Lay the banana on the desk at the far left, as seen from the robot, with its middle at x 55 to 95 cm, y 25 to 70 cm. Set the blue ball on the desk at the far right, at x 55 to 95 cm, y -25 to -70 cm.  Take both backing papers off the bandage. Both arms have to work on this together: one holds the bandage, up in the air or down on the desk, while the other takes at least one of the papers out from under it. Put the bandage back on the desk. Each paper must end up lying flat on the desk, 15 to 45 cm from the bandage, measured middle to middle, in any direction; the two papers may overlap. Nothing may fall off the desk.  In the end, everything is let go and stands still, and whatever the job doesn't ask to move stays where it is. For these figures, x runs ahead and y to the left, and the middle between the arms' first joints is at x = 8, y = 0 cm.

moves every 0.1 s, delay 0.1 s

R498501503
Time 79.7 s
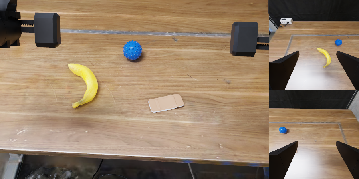C553 R568610365504564577600499496086 L441608370502562578600500497087

R492503512499497500500
R484505525498495500500
R476508536498493500500
R466515545498491500500
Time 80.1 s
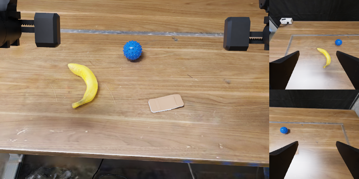C553 R562612374500566575600499501086 L441608370502562578600500497086

R458522550497490500500
R449528553497489500500
R441536553496488499500
R436544549496488499500
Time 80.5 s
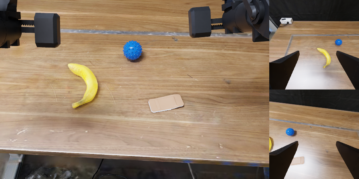C553 R543624395489570571599499517086 L441609370502562578600500497086

R433549543497488499500
R432552535497488499500
R435553527497489500500
R441551519497491500500
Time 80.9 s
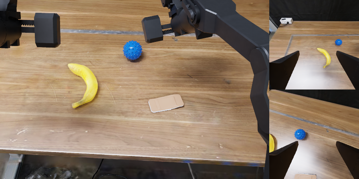C553 R517646410479573564595499533086 L441609370502562578600500497086

R450544512498492499500
R463534506498494499500
R478521503499497500500
R491508501
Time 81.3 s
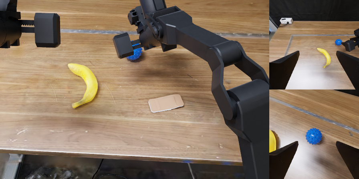C553 R502661413474576560591500540086 L441609370502562578600500497086

R498501501
hold
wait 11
R499505503499500499500
R497510506
